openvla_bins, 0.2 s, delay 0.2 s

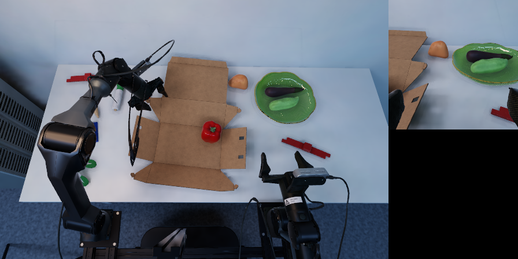R 271 82 722, -5 -81 58, 100 -4 3, 100. L -139 -108 855, 42 29 86, -79 58 19, 73. Camera 863, 2 -36 -93

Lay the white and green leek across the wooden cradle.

128 128 128 128 128 128 255 88 116 134 143 108 167 160
